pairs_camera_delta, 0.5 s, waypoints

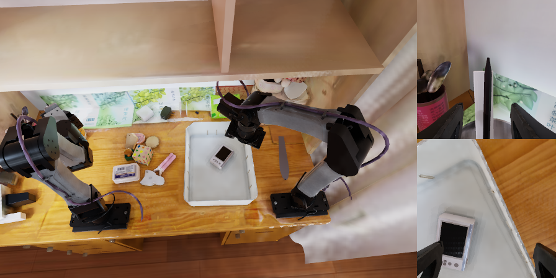R 132 2 850, 8 33 94, 91 37 -21, 74. L -567 -89 858, -69 -62 38, 72 -60 34, 39. Camera 858, 0 -51 -86

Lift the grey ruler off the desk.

R: position x=+147 y=-6 z=+33 rotation rx=-0.5 ry=-7.3 rz=-14.1 grip=+1 | L: position x=+0 y=+1 z=+2 rotation rx=-1.1 ry=-0.1 rz=-0.3 grip=+1
